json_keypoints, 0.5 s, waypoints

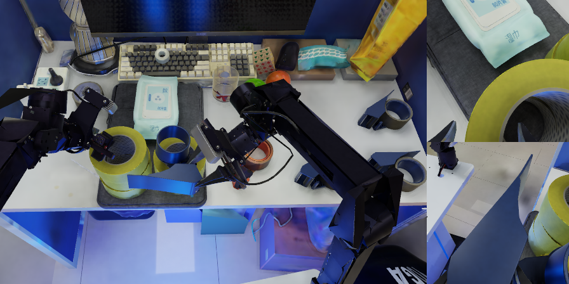R 283 -66 219, -26 84 -48, 95 30 1, 41. L 433 124 176, 43 -44 -79, -71 -71 1, 47. Camera -14 -3 858, 49 -15 -86, -20 -98 6
{"right": {"points": [314.1, -166.2, 276.6, 254.1, -74.7, 218.8, 312.0, -56.6, 219.2]}, "left": {"points": [381.9, 176.8, 270.2, 409.8, 100.3, 175.9, 457.0, 147.5, 175.2]}}

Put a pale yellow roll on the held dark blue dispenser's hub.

{"right": {"points": [314.1, -166.3, 276.6, 273.5, -68.6, 219.0, 292.6, -62.6, 219.1]}, "left": {"points": [382.9, 174.9, 262.1, 427.7, 115.3, 167.6, 441.7, 129.6, 167.4]}}
